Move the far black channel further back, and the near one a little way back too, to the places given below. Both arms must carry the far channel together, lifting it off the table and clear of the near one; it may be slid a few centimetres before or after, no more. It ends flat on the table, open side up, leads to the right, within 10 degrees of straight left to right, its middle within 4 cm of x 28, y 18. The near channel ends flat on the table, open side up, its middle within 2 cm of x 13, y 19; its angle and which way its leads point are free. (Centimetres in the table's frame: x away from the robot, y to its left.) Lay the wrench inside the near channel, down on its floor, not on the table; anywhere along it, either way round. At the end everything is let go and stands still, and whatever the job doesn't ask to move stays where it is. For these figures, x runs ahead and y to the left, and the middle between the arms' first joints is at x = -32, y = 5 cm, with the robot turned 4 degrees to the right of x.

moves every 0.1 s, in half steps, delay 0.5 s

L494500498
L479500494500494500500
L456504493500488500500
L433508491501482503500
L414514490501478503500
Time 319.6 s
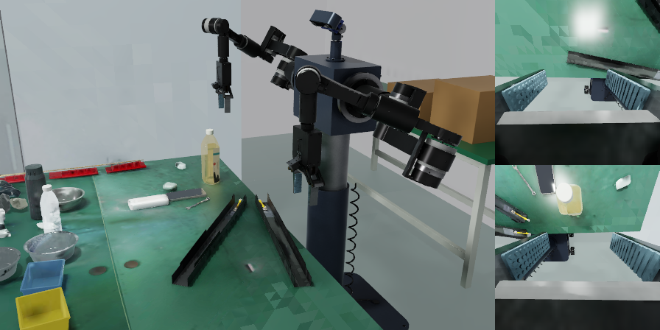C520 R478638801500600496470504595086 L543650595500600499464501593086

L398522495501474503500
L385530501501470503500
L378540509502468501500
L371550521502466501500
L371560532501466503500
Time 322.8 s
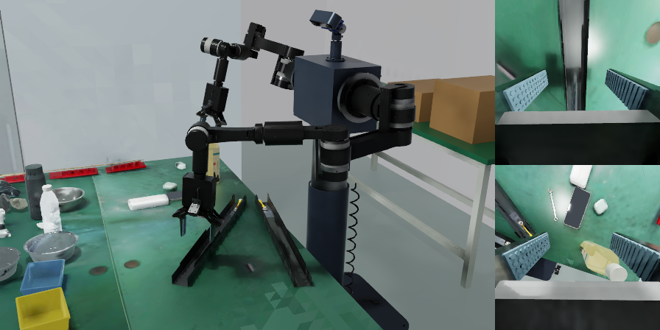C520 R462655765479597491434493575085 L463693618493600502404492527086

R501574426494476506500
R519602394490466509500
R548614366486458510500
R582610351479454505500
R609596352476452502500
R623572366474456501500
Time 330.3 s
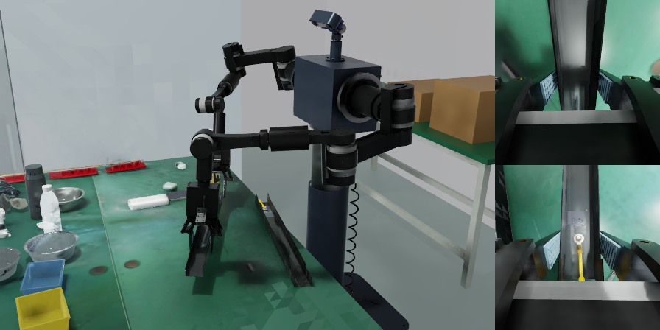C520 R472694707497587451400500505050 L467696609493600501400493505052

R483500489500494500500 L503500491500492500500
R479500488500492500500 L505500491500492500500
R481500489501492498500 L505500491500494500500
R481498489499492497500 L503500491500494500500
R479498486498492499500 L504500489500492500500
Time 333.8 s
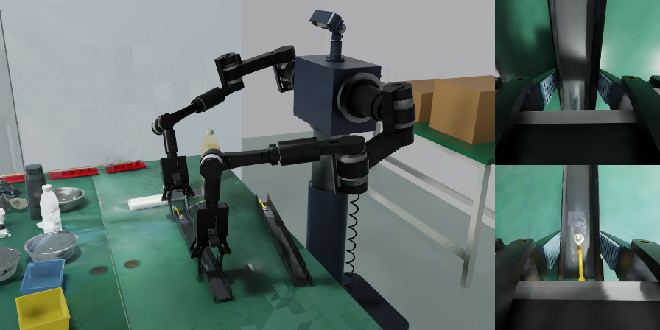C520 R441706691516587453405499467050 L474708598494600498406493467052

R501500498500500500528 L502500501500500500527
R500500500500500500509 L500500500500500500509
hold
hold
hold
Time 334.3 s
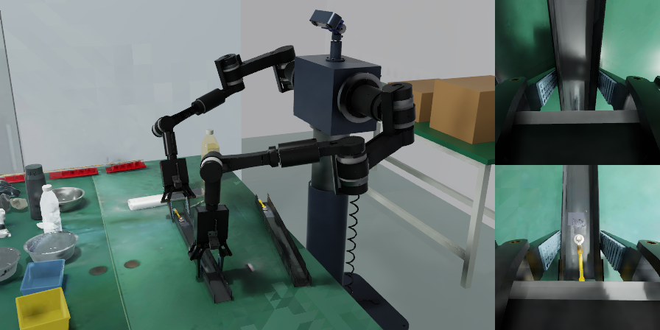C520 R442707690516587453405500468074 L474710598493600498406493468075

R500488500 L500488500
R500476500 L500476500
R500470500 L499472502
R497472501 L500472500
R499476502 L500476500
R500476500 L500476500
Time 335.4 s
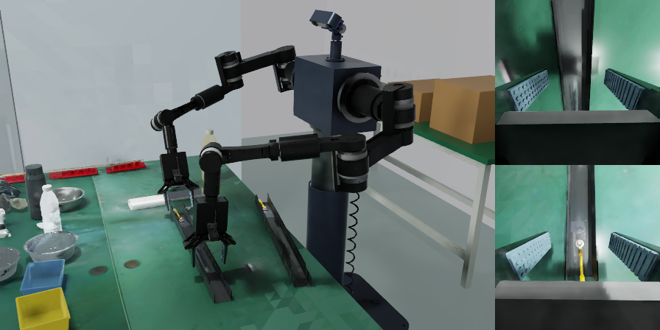C520 R442700690517587453405500467083 L473703598493600498405493468083

hold
hold
hold
L502500507
L508500526
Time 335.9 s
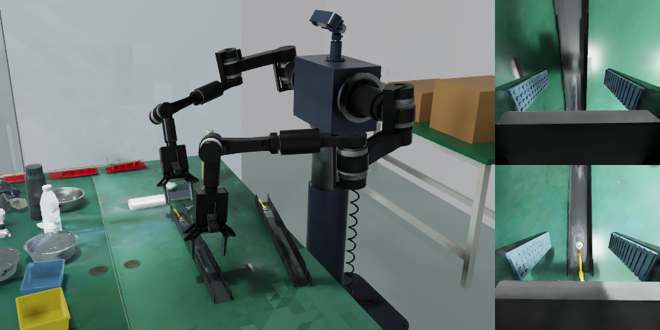C520 R442694690517587453406500467083 L473696598493600498405493468083

L520500552503504499500
L532498575503506497500
L546496591501506496500
L560496605501508496500
L573496609501508496500
L588496610501508498500
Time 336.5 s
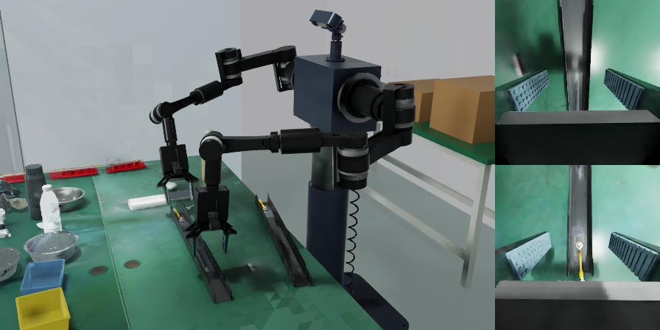C520 R442694690517587453406500467083 L475696603493600499405493469083

L598494606501510498500
L605494598501510496500
L608494588501508496500
L607492575499508497500
L599492561499508497500
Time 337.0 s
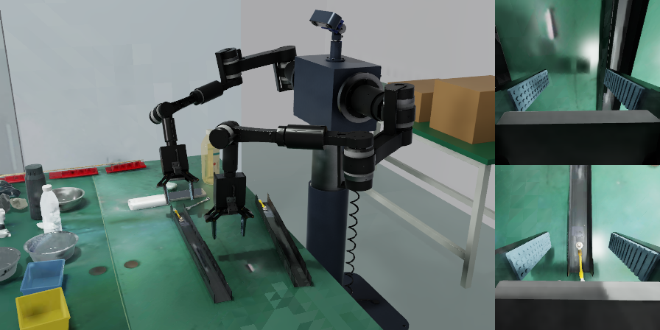C520 R442694690517587453406500467083 L490695629496600501404496473083

L586494546499506497500
L563496531
L536498517500504500500
L515500505
hold
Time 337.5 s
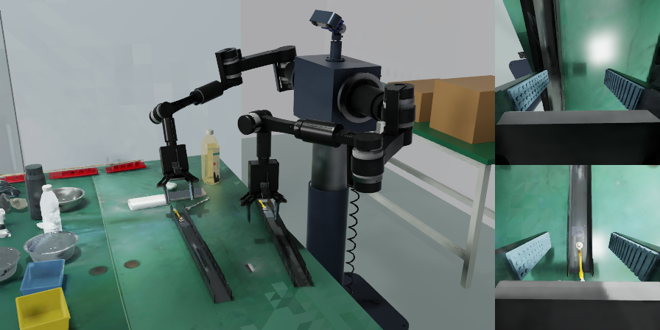C520 R442694690517587453406500467083 L520693654499600501402500481083

hold
hold
hold
L500512500
L500524500
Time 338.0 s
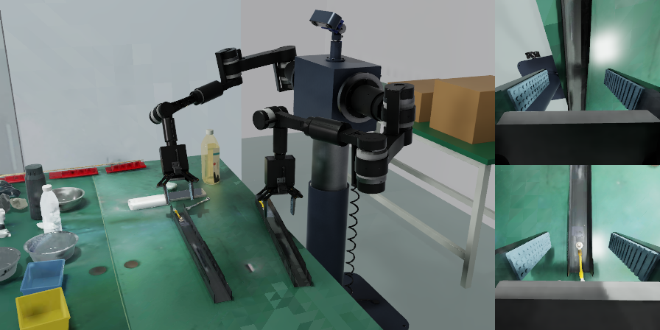C520 R442694690517587453406500467083 L529692658500600501401500483083

L500528500
L500528500
L500528500
L500528500
L502528501
L502526501
L500524500
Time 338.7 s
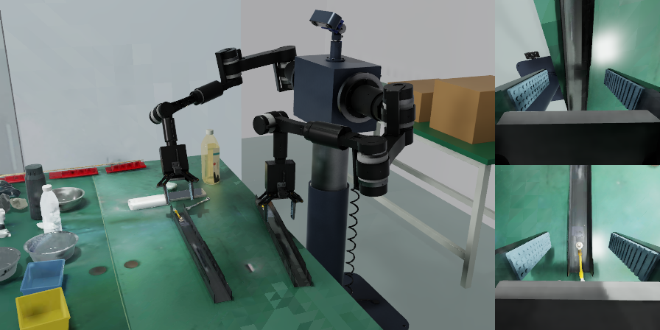C520 R442694690517587453406500467083 L529697658500600501402500483083

L500518500
L500516500
L500518500
L500516500
L500516500
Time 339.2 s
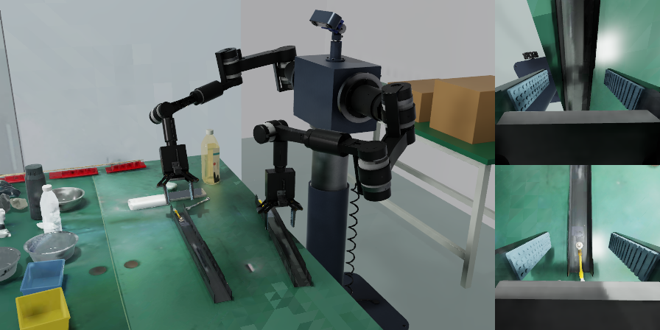C520 R442694690517587453406500467083 L529704658500600501402500482083

L502514501
L502508501
L500504500500500500492
L500500500500500500492
L500500500500500500484
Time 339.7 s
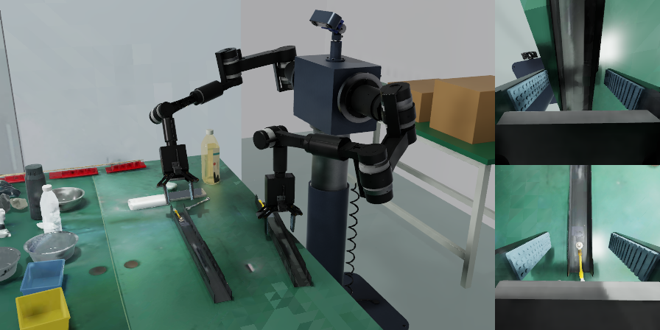C520 R442694690517587453406500467083 L529708657500600501402500482083

L500500500500500500484
L500500500500500500484
L500500500500500500484
L500500500500500500484
L500500500500500500484
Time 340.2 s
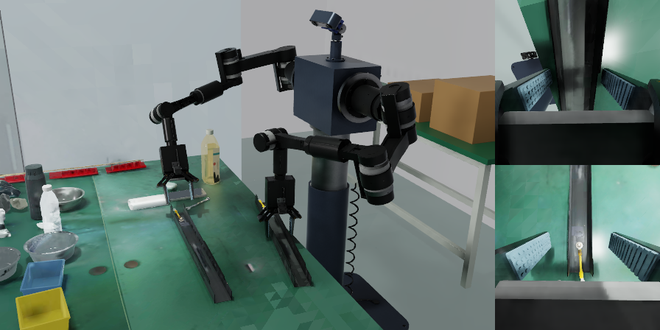C520 R442694690517587453406500467083 L529710657500600501402500482073

L500500500500500500492
L500500500500500500492
L500488500500500500492
L500476500
L500472500
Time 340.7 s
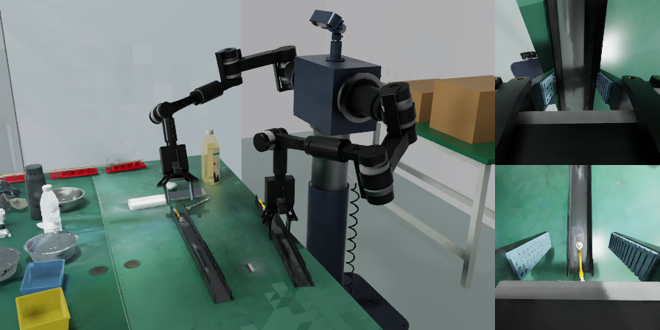C520 R442694690517587453406500467083 L529710657500600501402500483052

L500472500
L498482499
L498494499
hold
hold
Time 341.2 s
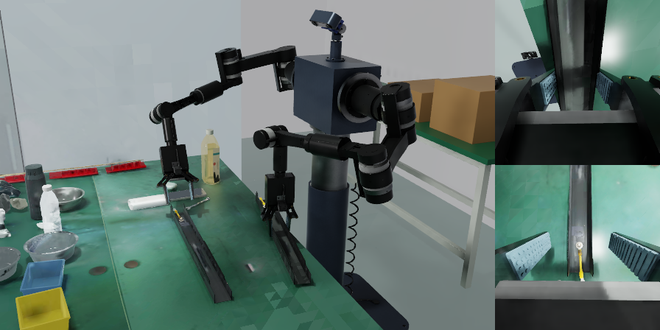C520 R442694690517587453406500467083 L529706658500600501401500483052

L488498498500498500505
L477498494
L481498495
L481498495500498500500
L475498493500496500500
L479500494
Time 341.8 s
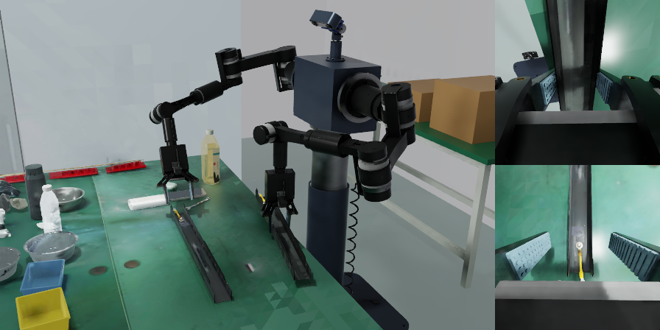C520 R442694690517587453406500467083 L529704658500600501401500483052

L478500496500498500500
L474500495500496500500
L479500494
L479500494
L475498493500498500500
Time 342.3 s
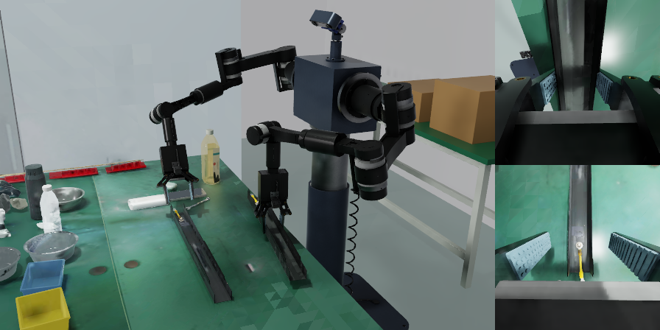C520 R442694690517587453406500467083 L523704656500600501402500480052

L479498494
L481500495500496500500
L476500496
L478500496
L479500494500498500500
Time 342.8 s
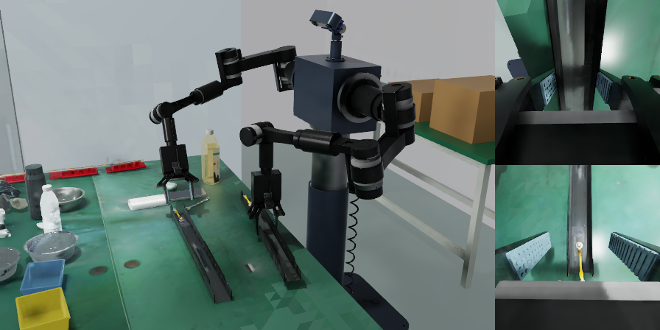C520 R442694690517587453406500467083 L517704654500600500402500478052

L475500493500496500500
L479500494
L479500494500498500500
L474498495500496500500
L478498496
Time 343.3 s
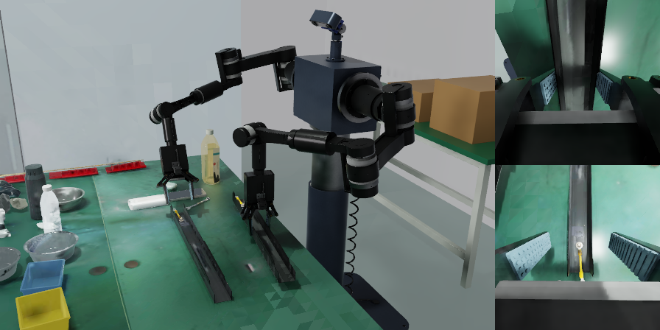C520 R442694690517587453406500467083 L512704652500600500403500475052

L481500495
L475500493500498500500
L479500494
L478500496500496500500
L474500495
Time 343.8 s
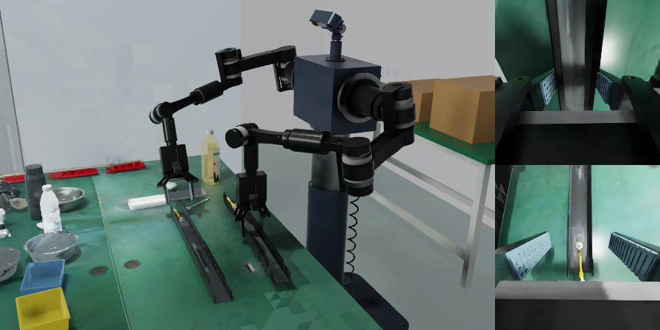C520 R442694690517587453406500467083 L505704651500600500404500472052

L481500495
L481500495500498500500
L475502493500496500500
L479502494
L484510498500498500500
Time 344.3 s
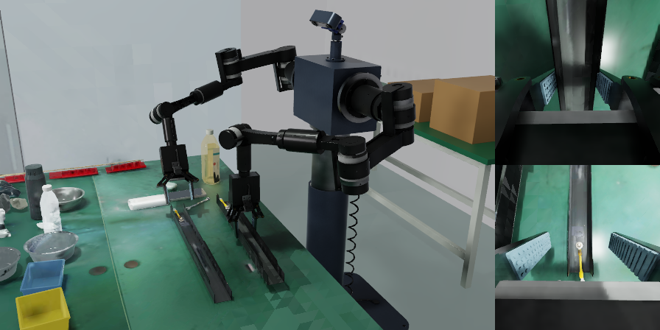C520 R442694690517587453406500467083 L500704649500600500404500470052

L484518498
L490514498
L496510499
L498510499
L500512500
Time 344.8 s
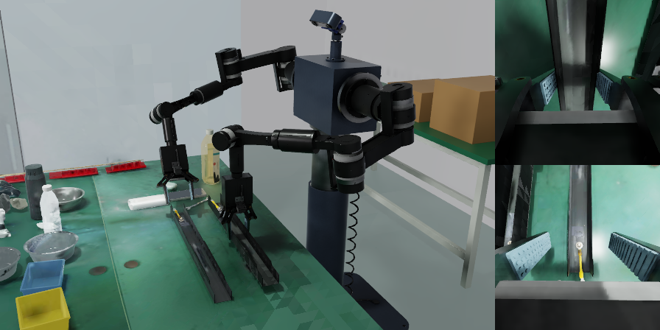C520 R442694690517587453406500467083 L494705647500600500405500468052

L500510500
L500508500
L500508500
L500506500500500500532
L500502500500500500532
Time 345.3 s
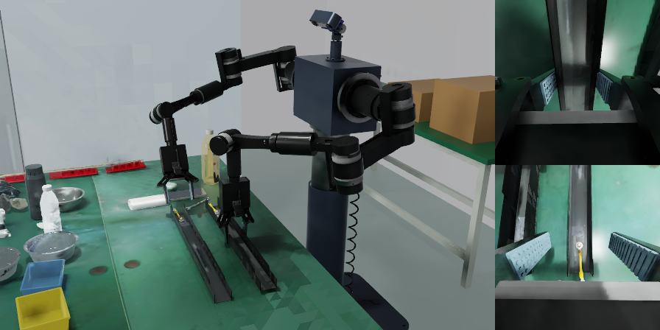C520 R442694690517587453406500467083 L492708647500600500405501468052

L500500500500500500527
L500500500500500500509
hold
hold
hold
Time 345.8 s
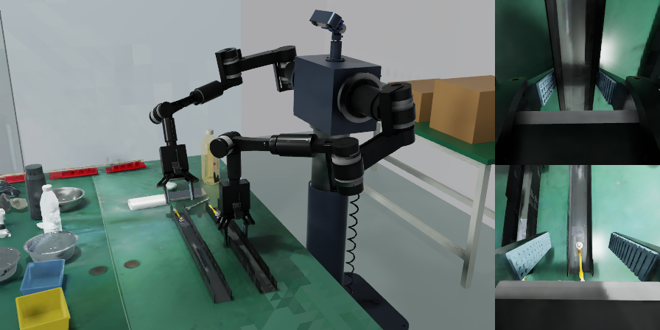C520 R442694690517587453406500467083 L492710647500600500405500468066

L500488500
L500476500
L500472500
L500472500
L500476500
L500476500
L500472500
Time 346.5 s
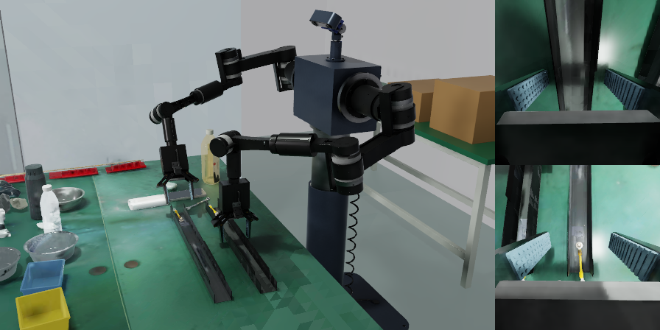C520 R442694690517587453406500467083 L492708647500600500405500468083

L498470499
L498472499
L500476500
L500488500
hold
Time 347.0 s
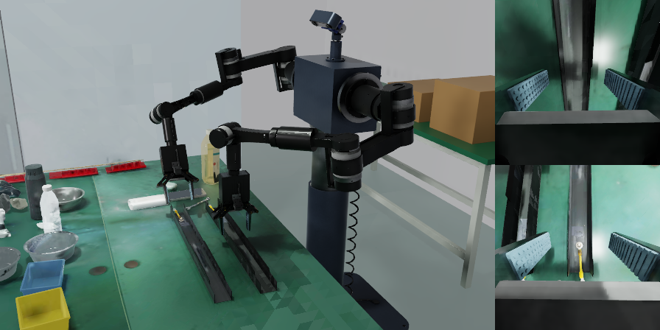C520 R442694690517587453406500467083 L492701648500600500405500468083

hold
hold
L502494490
L509480458500502500500
L519462419497504501500
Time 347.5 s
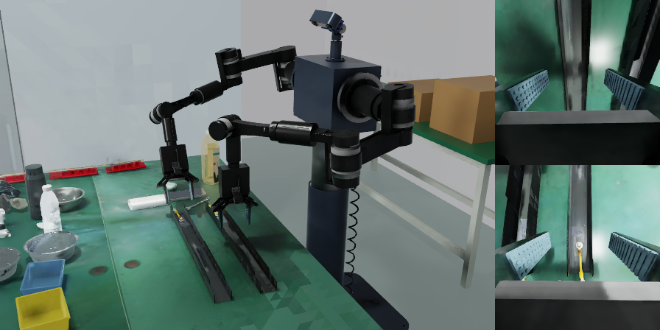C520 R442694690517587453406500467083 L492696647500600500405500468083

L531446390496506501500
L546432374496508499500
L559426372498508499500
L570424378500508500500
L577428394502508501500
L577438415504508501500
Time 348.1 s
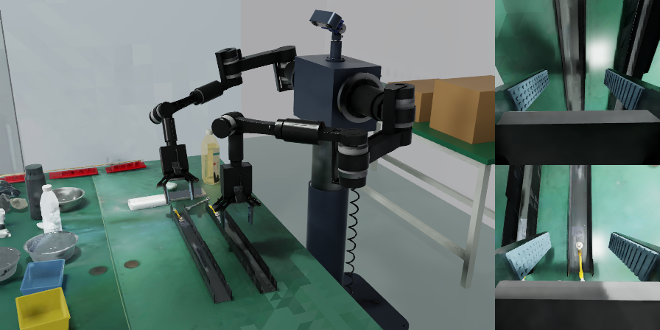C520 R442694690517587453406500467083 L495690636500600499404499471083

L570450436504508501500
L556462457502506501500
L534478476
L512492490
hold
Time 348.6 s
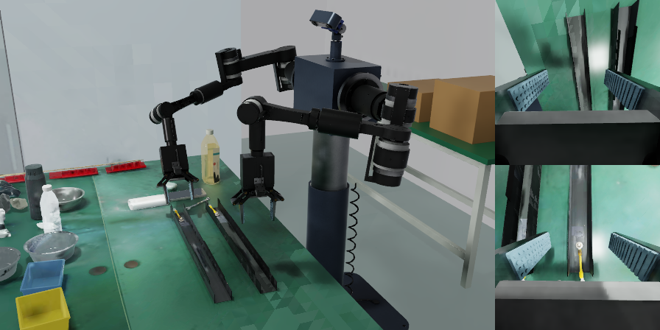C520 R442694690517587453406500467083 L512672606500600499402500481083

hold
hold
hold
R499500502
R502500505503504499500
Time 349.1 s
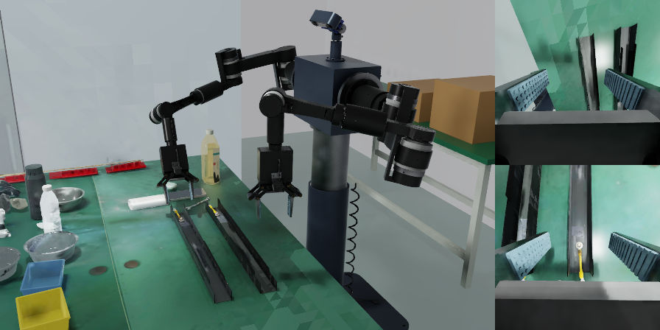C520 R442694690517587453406500467083 L522665598500600500401500484083

R509502512506508496500
R513504517508510495500
R517504523511514493500
R520506528515516495500
R517506534515518493500
R519506537517522493500
R519506541519524494500
R520504544518524496500
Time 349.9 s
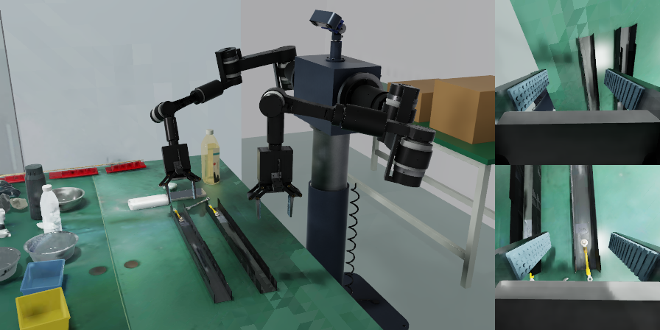C520 R445694693517588456404506474083 L522665598500600500401500484083

R519502547518528498500
R516502550517530500500
R514502550517530500500
R514500550516530502500
R512498549514530503500
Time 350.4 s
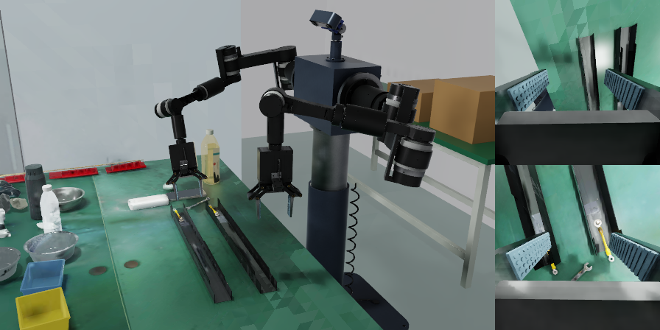C520 R450696702515593467401515497083 L522665598500600500401500484083

R508496548513530505500
R505496544512530507500
R505496540510528508500
R504494536508526507500
R501494532506522506500
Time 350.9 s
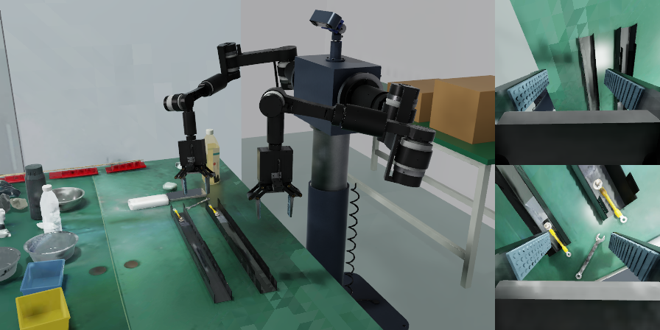C520 R455696714508597479405514528083 L522665598500600500401500484083

R501494528504520506500
R501494522502516505500
R501496515502510505500
R501498509501506503500
hold
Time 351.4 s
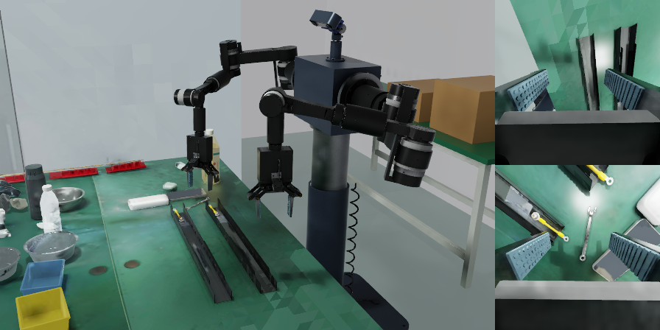C520 R457695725498599488416505553083 L522665598500600500401500484083

hold
hold
hold
hold
R497510501500500500492
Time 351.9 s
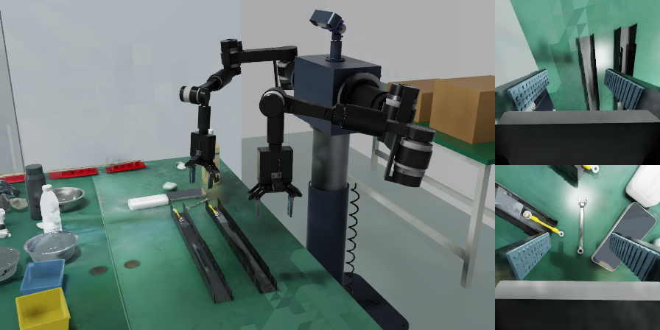C520 R457694729493599490422501563083 L522665598500600500401500484083

R497522501500500500492
R497526501500500500484
R497526501500500500484
R499526502500500500484
R500528500500500500484
R500528500500500500484
R500526500500500500484
R502526501500500500490
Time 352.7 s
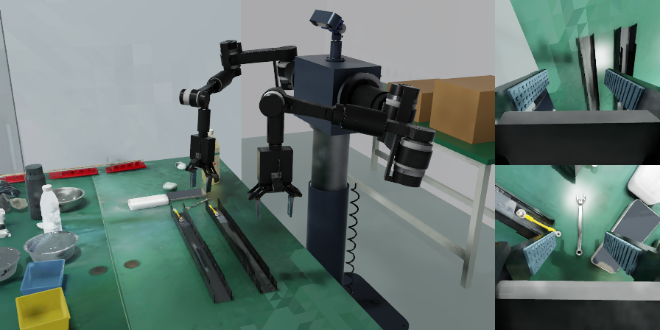C520 R456698730493599490422501563067 L522665598500600500401500484083

R502526501
R500522500
R500516500
R500510500
R500508500
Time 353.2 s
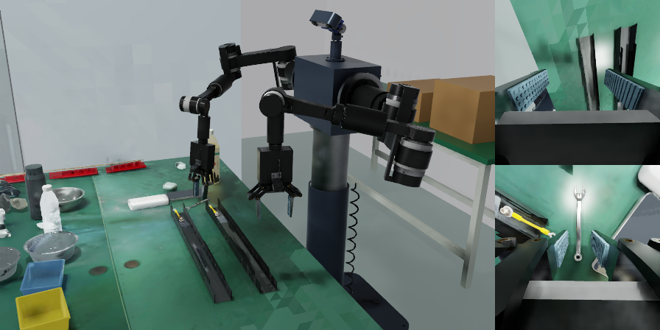C520 R456705730493599490422501563035 L522665598500600500401500484083

R500504500500500500492
R500502500500500500492
R500500500500500500484
R500500500500500500485
R500498500500500500486
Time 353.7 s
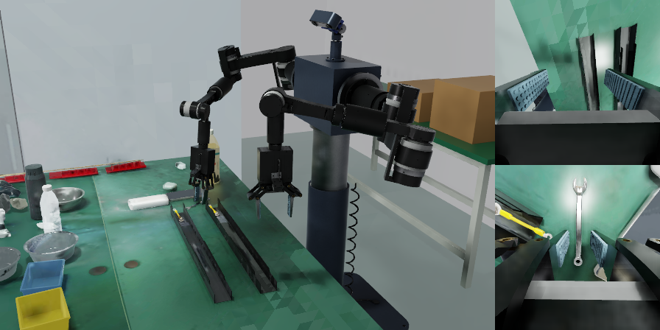C520 R456709730493599490422501563033 L522665598500600500401500484083

R502500501501500498491
R500500500500500500493
R500500500500500500495
R500500500500500500495
R500488500
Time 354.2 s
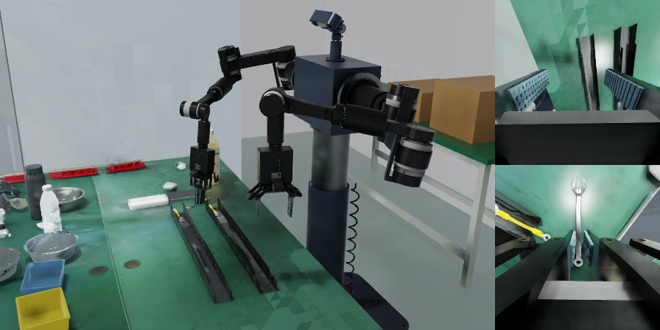C520 R455709730492599491422500563011 L522665598500600500401500484083

R500476500
R500472500
R500472500
R500472500
R500472500
R498472499
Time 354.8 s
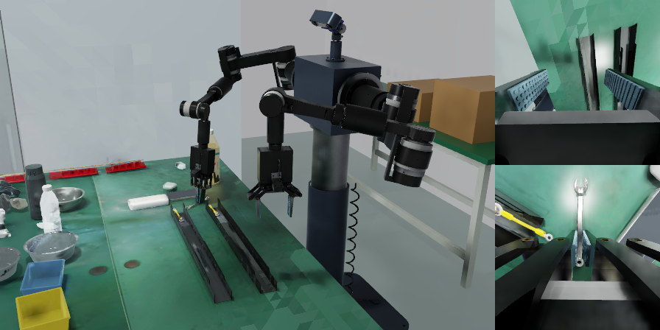C520 R456708730493599490422501563008 L522665598500600500401500484083

R498470499
R500470500
R500474500
R501486498
R500496500
